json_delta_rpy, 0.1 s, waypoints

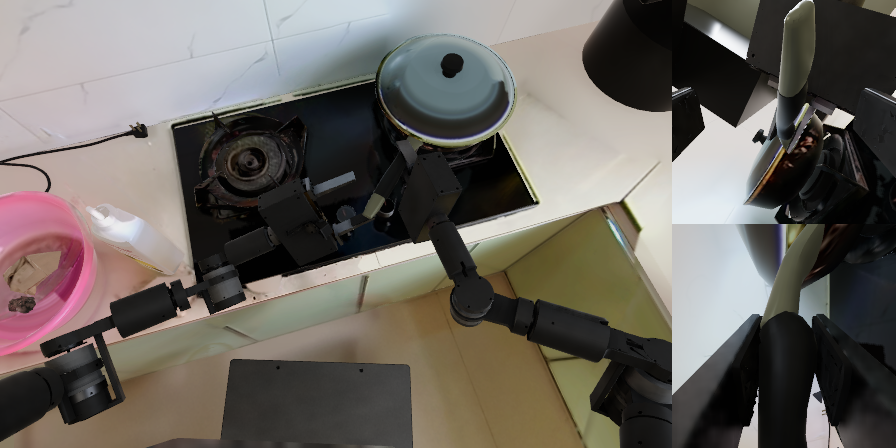R 572 -178 180, 94 31 -15, -19 9 -98, 24. L 466 -93 192, 34 -90 27, -38 -39 -84, 86. Camera 159 -76 832, 37 3 -93, 3 -100 -2

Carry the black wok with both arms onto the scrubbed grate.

{"right": {"position": {"x": 0.4, "y": 0.3, "z": 0.2}, "grip": 0.00}, "left": {"position": {"x": -5.3, "y": -0.2, "z": -1.0}, "rotation": {"roll": -1.2, "pitch": 0.0, "yaw": -0.5}}}
